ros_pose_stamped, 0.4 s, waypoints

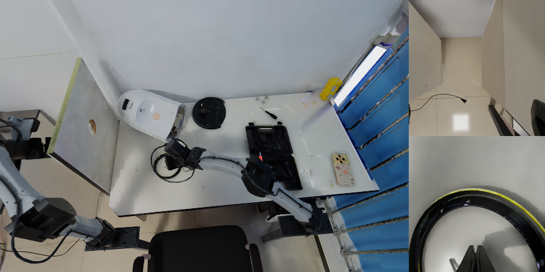R 319 172 20, 31 56 -77, 43 -80 -41, 4. L 273 567 300, 47 -1 -88, 0 -100 1, 98. Camera -102 15 956, 51 -2 -86, -6 -100 -1
right_pose: {position: {x: 0.3189, y: 0.1722, z: 0.0199}, orientation: {x: -0.924, y: -0.171, z: -0.218, w: 0.264}}
right_gripper: {position: 0.0036}
left_pose: {position: {x: 0.2728, y: 0.5675, z: 0.3000}, orientation: {x: 0.970, y: 0.003, z: 0.241, w: 0.006}}
left_gripper: {position: 0.0982}

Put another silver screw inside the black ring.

right_pose: {position: {x: 0.3258, y: 0.1761, z: 0.0206}, orientation: {x: -0.918, y: -0.167, z: -0.230, w: 0.277}}
right_gripper: {position: 0.0008}
left_pose: {position: {x: 0.2728, y: 0.5675, z: 0.3002}, orientation: {x: 0.970, y: 0.003, z: 0.242, w: 0.006}}
